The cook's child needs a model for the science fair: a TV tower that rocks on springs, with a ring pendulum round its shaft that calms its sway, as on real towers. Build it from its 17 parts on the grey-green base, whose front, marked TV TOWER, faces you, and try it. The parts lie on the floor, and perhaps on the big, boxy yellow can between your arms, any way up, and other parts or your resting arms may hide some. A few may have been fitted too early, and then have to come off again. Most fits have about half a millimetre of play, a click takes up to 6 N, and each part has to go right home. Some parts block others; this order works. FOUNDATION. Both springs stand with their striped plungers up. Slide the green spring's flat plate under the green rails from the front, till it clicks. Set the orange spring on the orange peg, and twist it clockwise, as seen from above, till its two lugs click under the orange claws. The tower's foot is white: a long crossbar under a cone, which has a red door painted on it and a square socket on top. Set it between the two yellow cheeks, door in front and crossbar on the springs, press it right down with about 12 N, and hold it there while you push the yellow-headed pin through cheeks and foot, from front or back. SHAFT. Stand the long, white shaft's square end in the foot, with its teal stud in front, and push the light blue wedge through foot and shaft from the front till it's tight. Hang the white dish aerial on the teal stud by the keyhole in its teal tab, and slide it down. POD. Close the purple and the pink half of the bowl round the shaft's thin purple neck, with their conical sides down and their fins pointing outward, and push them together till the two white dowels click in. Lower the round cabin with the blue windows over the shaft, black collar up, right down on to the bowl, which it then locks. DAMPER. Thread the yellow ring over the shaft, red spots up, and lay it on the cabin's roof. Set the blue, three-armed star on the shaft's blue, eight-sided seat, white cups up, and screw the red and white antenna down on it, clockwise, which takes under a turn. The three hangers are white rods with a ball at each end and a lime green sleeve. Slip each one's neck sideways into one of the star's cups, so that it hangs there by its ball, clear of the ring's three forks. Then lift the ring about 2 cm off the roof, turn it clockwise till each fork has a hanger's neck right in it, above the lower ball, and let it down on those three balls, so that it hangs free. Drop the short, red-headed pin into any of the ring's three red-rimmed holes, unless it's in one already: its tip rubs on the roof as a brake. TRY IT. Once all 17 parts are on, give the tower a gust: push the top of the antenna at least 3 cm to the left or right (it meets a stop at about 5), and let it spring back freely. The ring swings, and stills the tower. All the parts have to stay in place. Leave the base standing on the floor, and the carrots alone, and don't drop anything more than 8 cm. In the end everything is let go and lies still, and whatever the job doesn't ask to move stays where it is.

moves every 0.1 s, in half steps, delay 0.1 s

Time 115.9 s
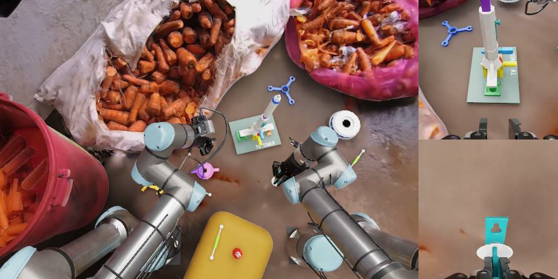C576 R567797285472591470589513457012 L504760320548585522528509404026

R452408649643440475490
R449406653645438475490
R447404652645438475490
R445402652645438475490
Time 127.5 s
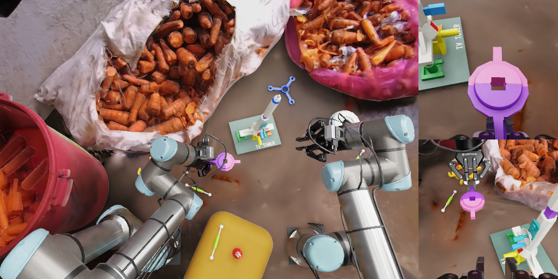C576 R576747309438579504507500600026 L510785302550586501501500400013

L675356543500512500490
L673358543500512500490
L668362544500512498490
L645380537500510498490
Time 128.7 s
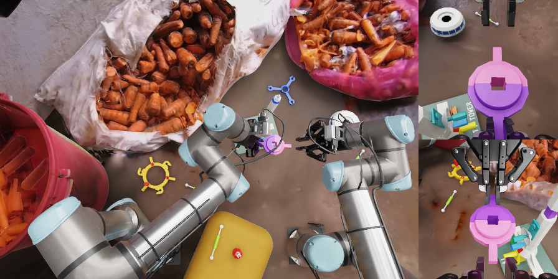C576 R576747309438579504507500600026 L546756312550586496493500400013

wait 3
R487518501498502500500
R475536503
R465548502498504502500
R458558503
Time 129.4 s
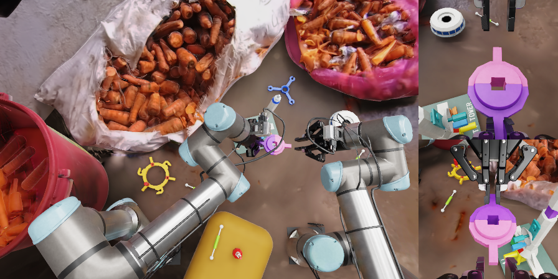C576 R574750309438579504508500600026 L546756312550586496493500400013

R460554503
R465548502
R475534503
R484522500
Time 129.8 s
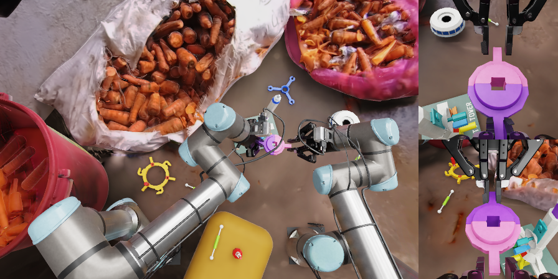C576 R570756310438578505509501600026 L546756312550586496493500400013

R490512500500500500474
R494506501500500500474
R498504500500500500474
hold
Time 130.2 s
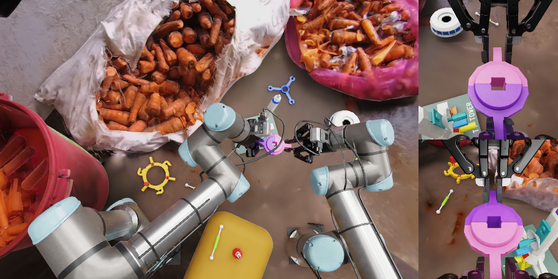C576 R569757310438578505509501600015 L546756312550586496493500400013

R500502500500500500485
R500502500500500500487
R500500500500500500487
R500500500500500500487
hold
R502500500
R506500499
R508500500
R513500499
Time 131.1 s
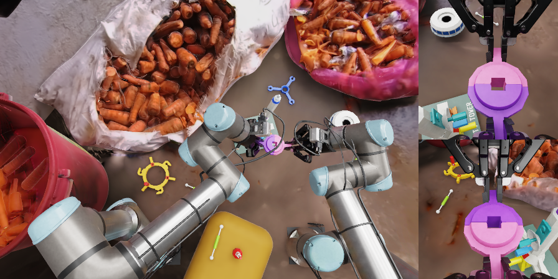C576 R569757310438578505509501600013 L546756312550586496493500400013

R515500499
R515500499
R515498499
R514498501
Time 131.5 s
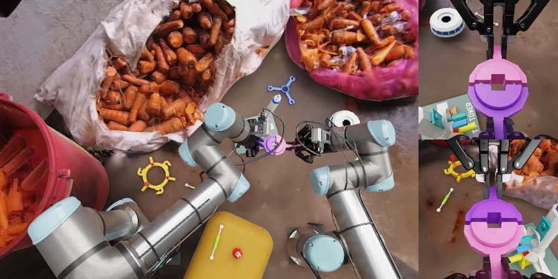C576 R571758309438578505509501600013 L546756312550586496493500400013

R512496501
R512496501
R523496499
R533498497
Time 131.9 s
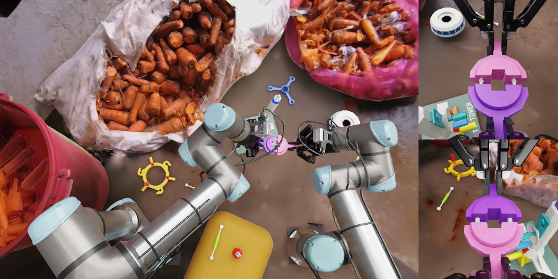C576 R572758309438578505509501600013 L546756312550586496493500400013

R542498497
R550498497
R539498499
R527496498
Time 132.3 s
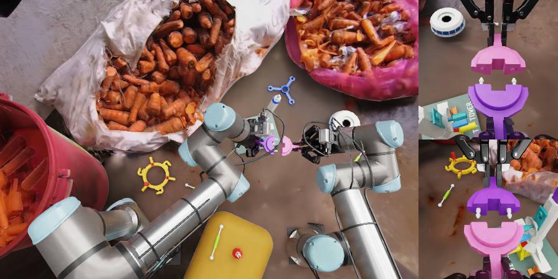C576 R577758309438578505509501600013 L546756312550586496493500400013

R516496500
R508496500
R504496501
hold
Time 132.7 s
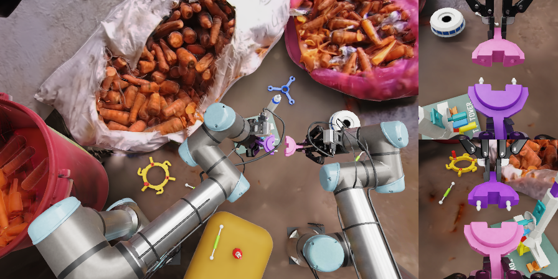C576 R579758308438578505509501600013 L546756312550586496493500400013

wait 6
R495502523500490500490
R489502547500480500490
R482504572498470498490
R478504587498464498490
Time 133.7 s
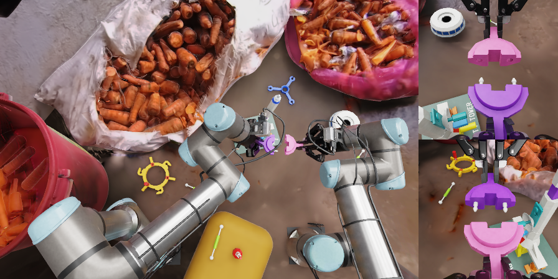C576 R579757312438578502504501600013 L546756312550586496493500400013

R476504599498460498490
R475506603498460498490
R472506606500462498490
R468506606500466498490
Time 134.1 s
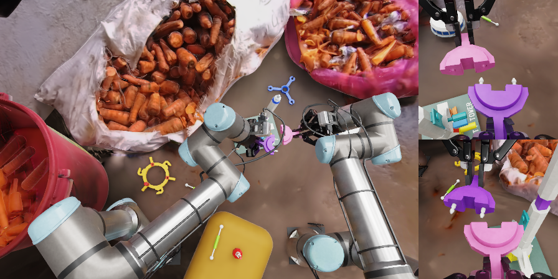C576 R576757324439579492488501599013 L546756312550586496493500400013

R463504598500474500490
R461504590500482500490
R462504579498488500490
R461504571498494500490
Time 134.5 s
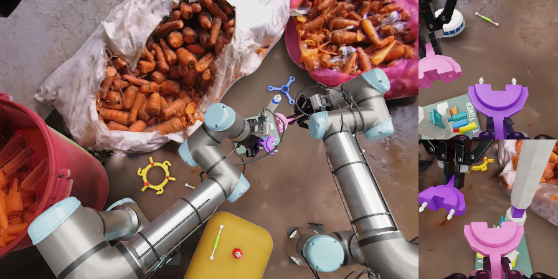C576 R571758335440579486478501597013 L546756312550586496493500400013

R472502551 L478500514500488498490
R480502534 L459500528500474498490
R490502518 L437500541500462498490
R494502509 L423500552500452498490
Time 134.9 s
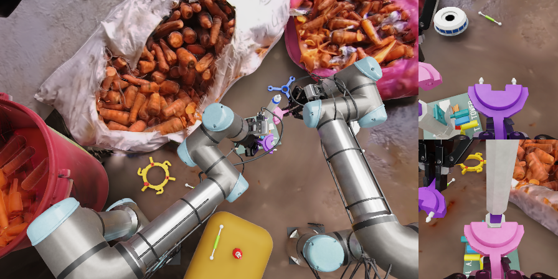C576 R568758341441579484476501597013 L543756314551586499499500400013

R497502503 L422500564500450498490
L424500573500452498490
L443500579500462500490
L461500583500474500490
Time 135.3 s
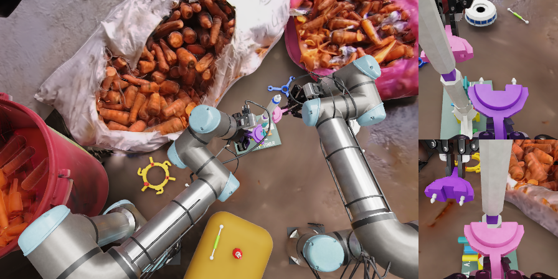C576 R568758342441579484476502597013 L534756322550586510519500402013

L478500579500484500490
L491500578500492500490
L495500556
L497500538
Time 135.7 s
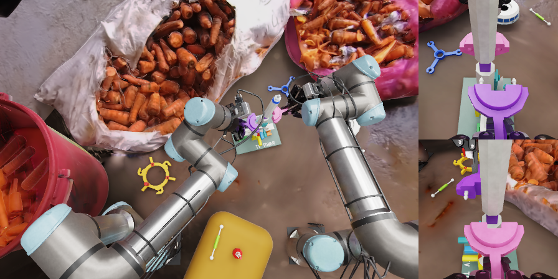C576 R568758342441579484476502597013 L532756331549586513525500403013

L500500520
L500500510
L499500504
hold
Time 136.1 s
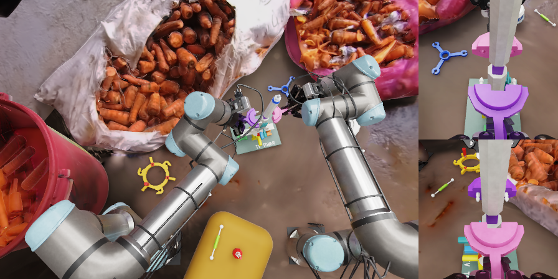C576 R568758342441579484476502597013 L532756334549586513525500403013

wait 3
R496500499502500500490
R493500496504500501490
R490498498
R486498497506498501490
R486498497
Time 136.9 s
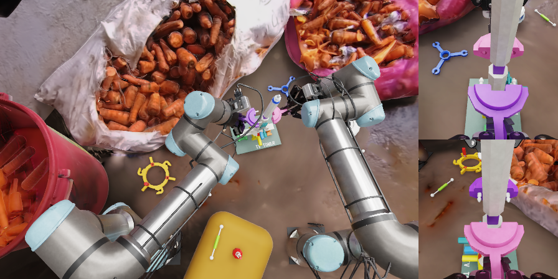C576 R567758342441579485476501597013 L532756334549586513525500403013

R484498496
R484498496
R484498496
R484498496
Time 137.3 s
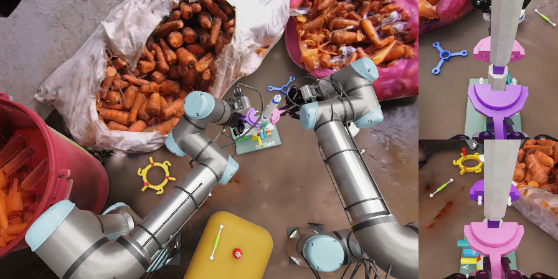C576 R566758341441579486476499597013 L532756334549586513525500403013

R484498496
R484498496
R484498496
R488500497
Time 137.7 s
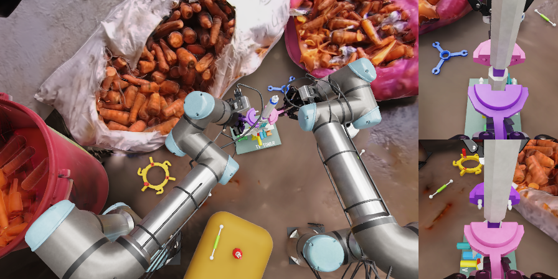C576 R564758341441579486476499597013 L532756334549586513525500403013

R490500498
R494500499
R496500499
hold
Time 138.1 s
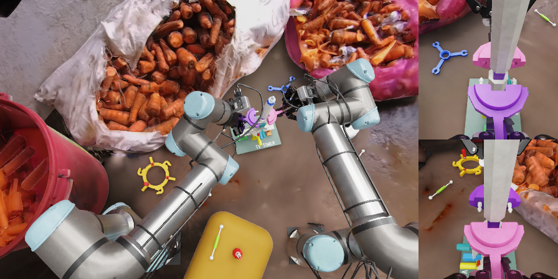C576 R563758340441579486476499597013 L532756334549586513525500403013

hold
hold
R498498500
hold
R500496500
hold
R500496500
R500496502
R500496502
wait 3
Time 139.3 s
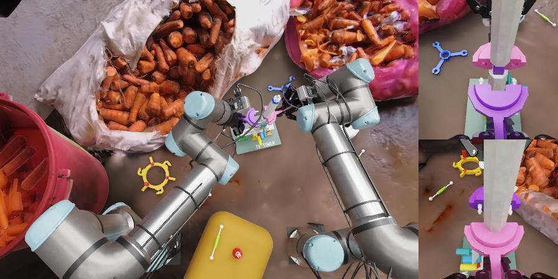C576 R563757340440579486476499597013 L532756334549586513525500403013

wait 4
R500502500 L506500501
L512500501500498498490
R500504500 L518500502
L524502503
L526502504502498498490
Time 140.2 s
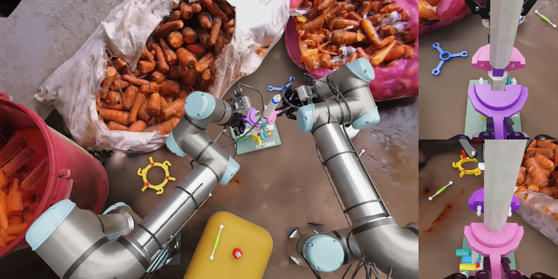C576 R563757341440579486476499597013 L533756334550586513526500403013

L526502504
L524502503
L520500502
L516500504
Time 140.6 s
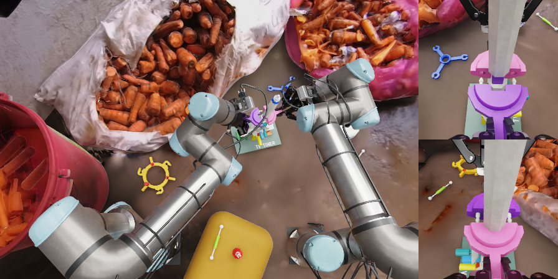C576 R563758341440579486476499597013 L536756334550585514526501404013

L514500503
L514500503
L514500503
L514500503
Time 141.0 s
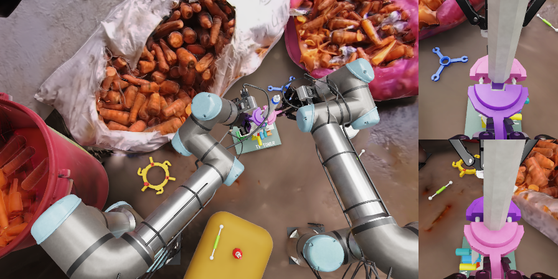C576 R563758340440579486476499597013 L538756334550585515527501404013

L512500503
L510500502
L508500502
L506500501
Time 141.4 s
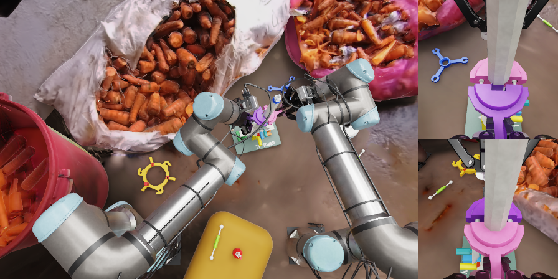C576 R563758340441579486476499597013 L538756335550585515527501404013

L504500501
L504500501
L504500501
L504500499
R498498500
R496498499
R496498499
R496498499
R496496499
R496496499
R496496499
R496496499 L502498498500500500490
R496498499 L502498498500498502490
R496496499 L502496498
R496496499 L500496498497498503490
R496496499 L500494500497498505490
R496496499 L500494500
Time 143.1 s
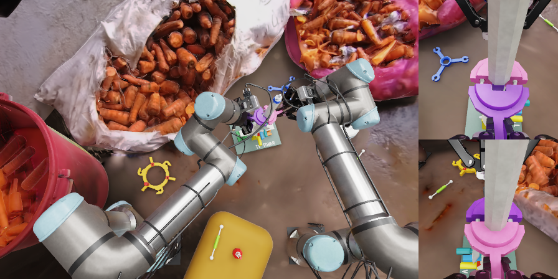C576 R563758340441579486476499597013 L539756335549586515528501404013

R498498502 L502494500
R498498502 L504496501
L506498501
L506498501
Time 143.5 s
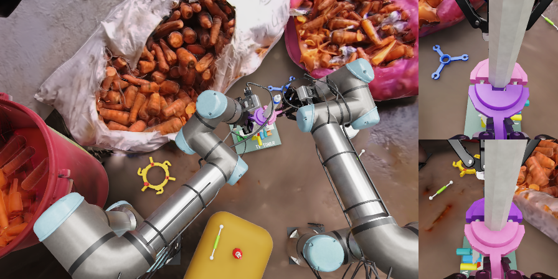C576 R563758340441579486476499597013 L539756335547587514528500404013

L508500502
L508500502
L510500502
L510498502
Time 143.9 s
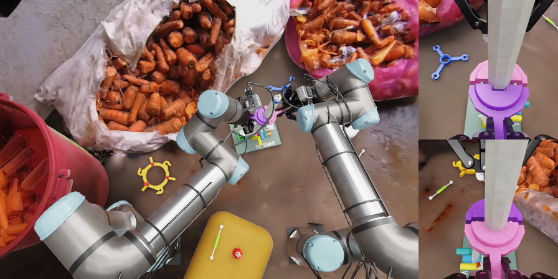C576 R563758340441579486476499597013 L539756335547587514528500404013

L510498502
L508498502
L506498501
L504498501
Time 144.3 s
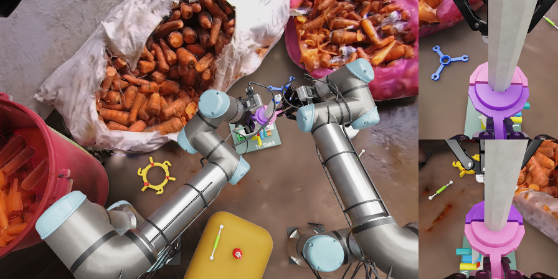C576 R563758340441579486476499597013 L540756335547587514528500404013

L504498501
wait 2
L504500501
L506500501
L505500503502502500490
L505500503
L507500504502504498490
L507500504
L505500503
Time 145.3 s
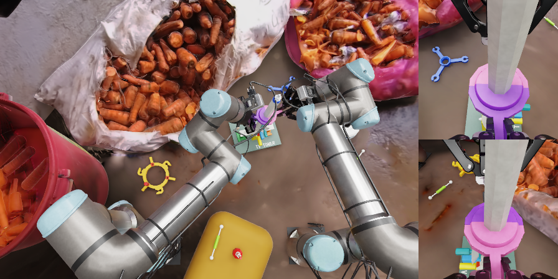C576 R563758341441579486476499597013 L541756336547587514527501404013

L505500503
L504498501
R497498497 L504498501
R497498497 L504498501
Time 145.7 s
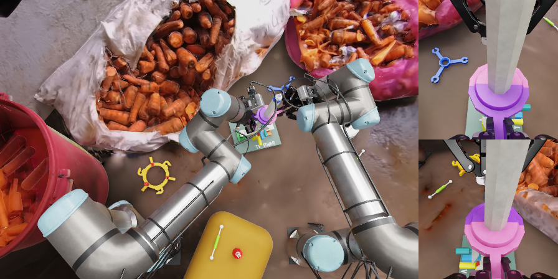C576 R563758341441579486476499597013 L541756336547587514527501404013

R497498497 L504498501
R497498497 L504498501
R497498497 L504498501
R497498497 L504498501
R497498497 L504498501
R497498497
R497498497
R497498497
R497498497
R497498497
R498500500 L502498500
L500500500
R500500500498500502515 L500500500500502500516
R500500500498500502515 L500500500500502500516
R498500500498500502515 L500500500500500500516
R500500500500500500515 L500500500500500500516
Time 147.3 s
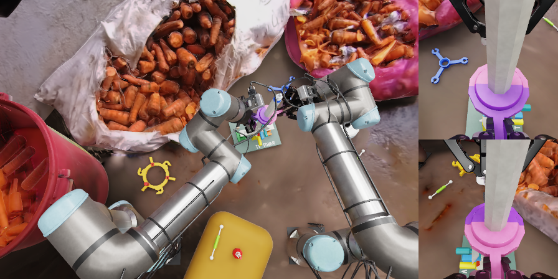C576 R563758341440579486476499597017 L541756336548587514526501403016

R520478504500502500511 L482474496500500500512
R537456508 L467446491
R574442507487518503500 L440412482503494497500
R606434503476534505500 L419386478503488495500
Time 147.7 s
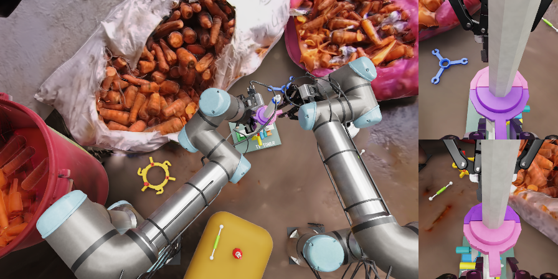C576 R566755341440579486477500597028 L539752335548587514526501404029

R643450495457560511500 L392364470507478489500
R669466489439584515500 L373350465507470485500
R688494485428598521500 L361344462510466484500
R700520486421606523500 L353342459510462482500
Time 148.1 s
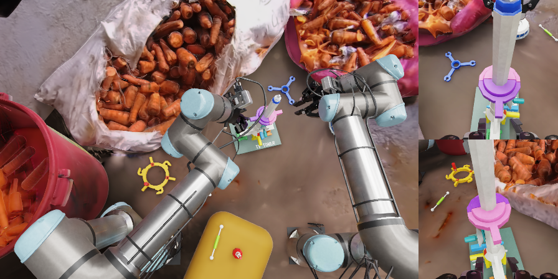C576 R583749341433573488502518598028 L527735332550584521535502406029

R702546486422604528525 L371364465510466484500
R702564484424602530525 L388384469507472485500
R699582483427598533525 L421422478506480491500
R697594483429594533525 L450452485503488495500
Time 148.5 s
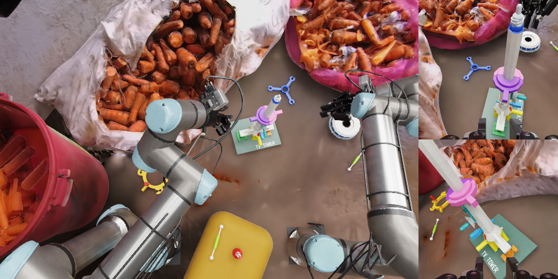C576 R607755340422563498537549579039 L512719328552579531547503412029

R691606481432588536514 L471474491502492498500
R687616481434584536500 L485488495
R681626481438580537500 L490494498
R675634480442578538500 L494498499
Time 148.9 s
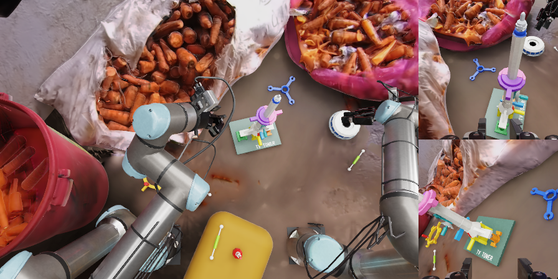C576 R630767338415552512551573544053 L509716327552579533550503414029

R668642482446574539500
R662648483448572540500
R653652483452566540500
R647652484454564539500
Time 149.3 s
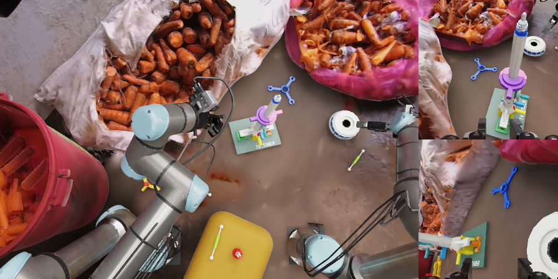C576 R650784337414543528547588511053 L509716327552579534551504414029

R624632485462554534500
R605612489469544528500
R572578492479530520500
R544548494487518511500
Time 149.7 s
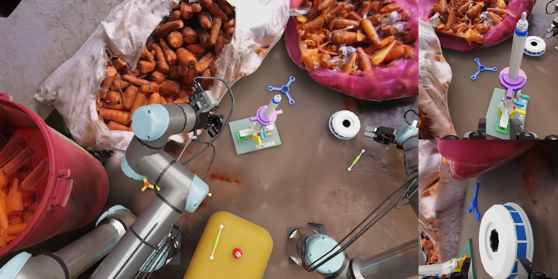C576 R664799335416536541534593488053 L508716327552579534551504414028

R524526495492510506500
R513514497497506503500
R507508497
R502504498
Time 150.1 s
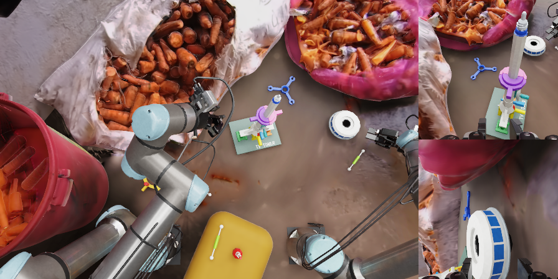C576 R667802335417535543531594484053 L509716327552579534550504414028

hold
hold
hold
hold
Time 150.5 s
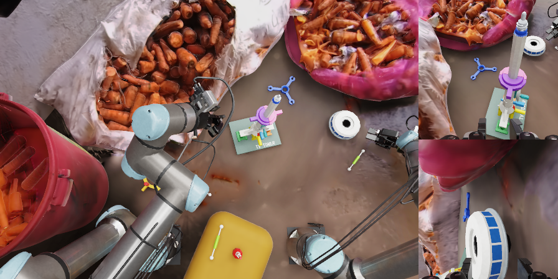C576 R667803335417535544531594483053 L509716327552579534550504414028

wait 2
R486504509
R470510516
R455516525
R446520529
R449518527
R454518524
